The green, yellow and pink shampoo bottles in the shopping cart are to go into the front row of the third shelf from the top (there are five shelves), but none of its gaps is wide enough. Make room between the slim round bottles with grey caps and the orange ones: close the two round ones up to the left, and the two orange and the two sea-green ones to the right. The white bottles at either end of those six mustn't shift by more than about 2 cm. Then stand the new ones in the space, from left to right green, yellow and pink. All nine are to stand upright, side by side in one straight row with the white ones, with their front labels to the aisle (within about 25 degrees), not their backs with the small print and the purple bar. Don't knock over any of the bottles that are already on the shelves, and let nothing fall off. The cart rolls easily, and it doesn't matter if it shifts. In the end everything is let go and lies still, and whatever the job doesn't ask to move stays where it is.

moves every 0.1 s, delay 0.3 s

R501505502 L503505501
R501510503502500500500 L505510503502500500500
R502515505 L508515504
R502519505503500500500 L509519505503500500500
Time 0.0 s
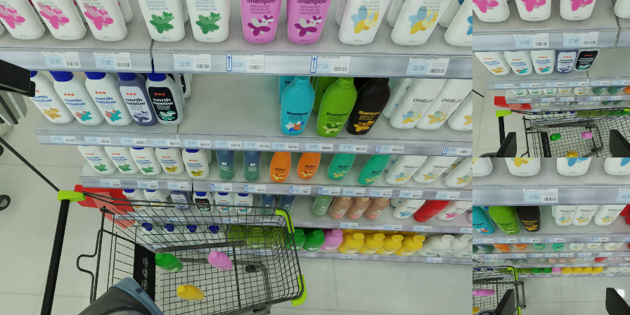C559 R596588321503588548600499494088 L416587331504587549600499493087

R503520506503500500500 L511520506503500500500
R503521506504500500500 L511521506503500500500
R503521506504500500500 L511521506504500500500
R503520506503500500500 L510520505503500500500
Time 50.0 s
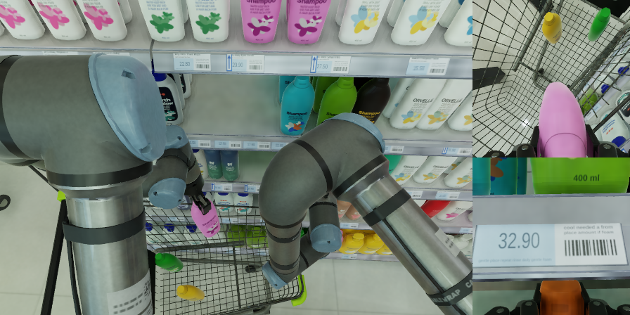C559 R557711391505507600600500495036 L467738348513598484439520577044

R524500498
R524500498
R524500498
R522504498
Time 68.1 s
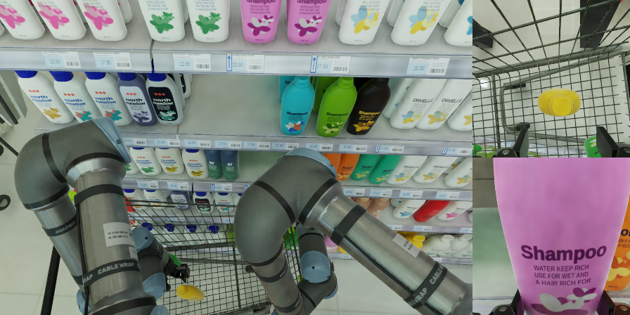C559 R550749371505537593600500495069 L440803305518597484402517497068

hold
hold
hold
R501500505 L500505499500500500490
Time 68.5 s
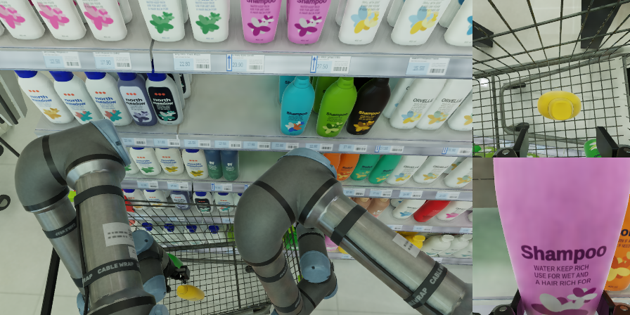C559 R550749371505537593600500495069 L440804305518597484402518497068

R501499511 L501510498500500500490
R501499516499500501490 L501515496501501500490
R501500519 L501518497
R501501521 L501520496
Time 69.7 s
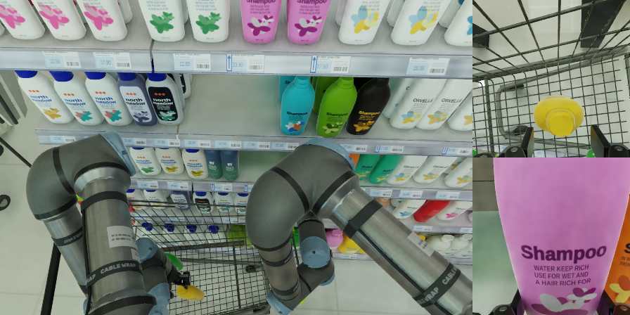C559 R550750382505538593600501494069 L441813302517597485402517498058

R501509520 L503522498
R501512517 L502518498500500500460
R500516514 L502513499500500500460
R501517508 L501508500500500500460
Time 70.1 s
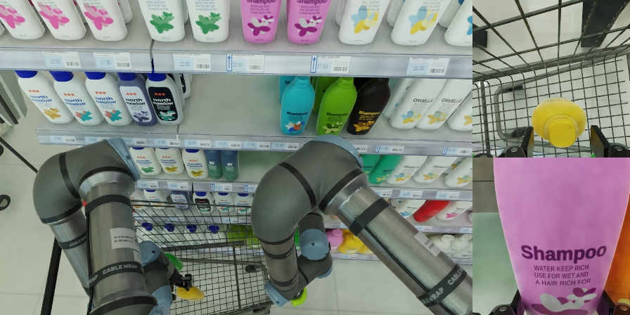C559 R551750387505537593600501494069 L442818301517597485401517498058

R501516505 L501505500
R501512502500500500514 L501503500500500500460
R501510500500500500507 L500502501500500500466
R500507499500500500507 L499493501500500500466
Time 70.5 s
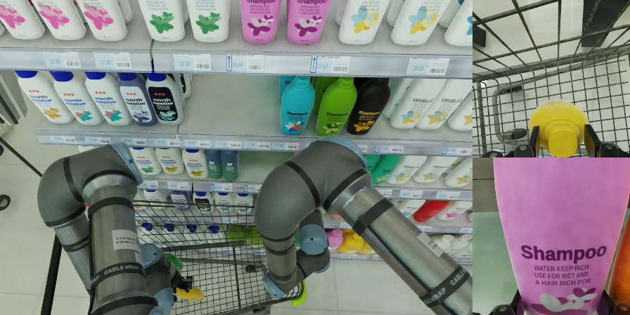C559 R551753390505537593600502494069 L442821301517597485402517499034

R500505499500500499507 L499487501500500500467
R500504499499500499506 L499481501
R500503499 L498477503
R500503493 L497476503
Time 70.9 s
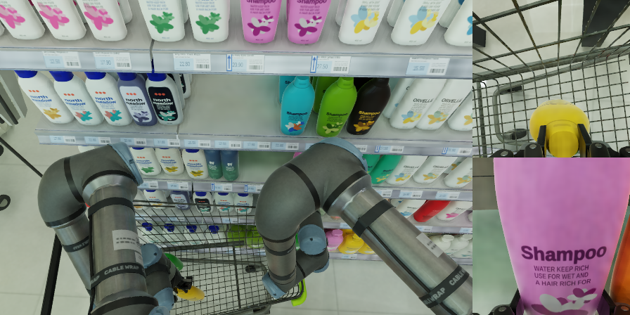C559 R551755391505537593600502494078 L442821301517597485402517499033

R500502488 L497475503
R500501484 L497475503
R499500481 L497475503
R499499484 L498480503
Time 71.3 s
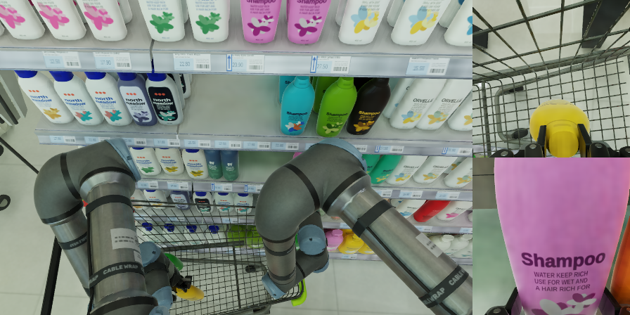C559 R551756390505538593600501494076 L442816301517597485402517499033

R499498485 L498481503
R499498486 L498482503
R500497487 L498484503
R500495485 L498481503
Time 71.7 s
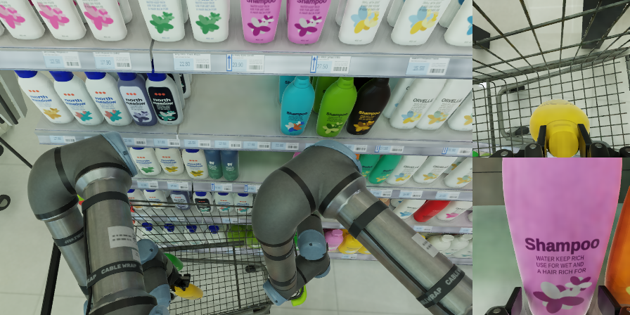C559 R550756386505538592600501494076 L442810301517597485402517499033

R500492484 L498480503
R499490483 L497477503
R499488483 L497476503
R499486483 L497475503
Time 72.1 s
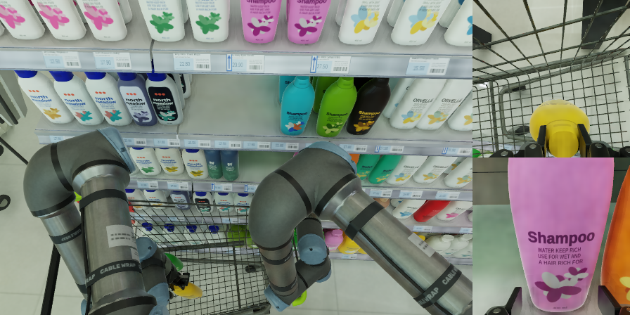C559 R550755383505538592600500494076 L442807301517597485402517499033

R498485483 L497475503
R499488487 L498480503
R499491492 L498486502
R499494496 L499491502
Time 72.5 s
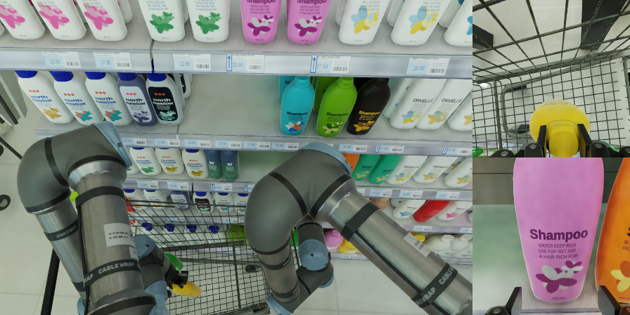C559 R550753378505538592600500494076 L441801302517597485402517499033

R499496499 L499495501
R499497500 L499497501
R499497500 L499498501
R499497500
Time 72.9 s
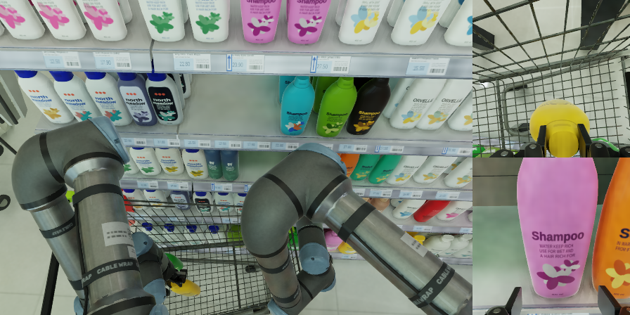C559 R550751376505538592600500494076 L441798302517597485402517499033

R500498500
hold
hold
hold
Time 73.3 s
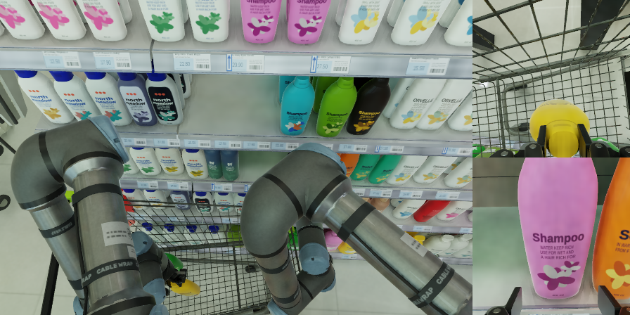C559 R550750376505538592600501494076 L441798302517597485402517499033

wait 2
L500499501501501500490
L498496505501504500490
L496491512502509500490
L494484520504514501490
L492476528505520501490
L490468535506526501490
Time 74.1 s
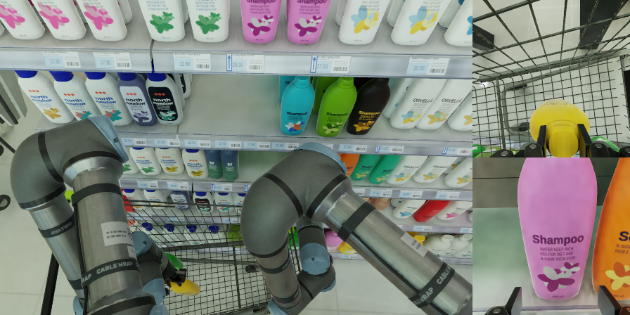C559 R550750376505538592600501494076 L440797303517597485401517500033

L489460542507531502490
L489452547507537502490
L490443552508541503490
L491435554508545503490
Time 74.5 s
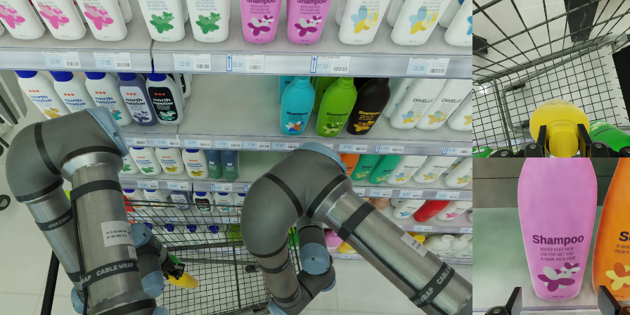C559 R550750376505538592600501494076 L438791310514598487403516518033

L494427555509549503490
L497421554509551504490
L500415552508554505490
L504410549508555505490
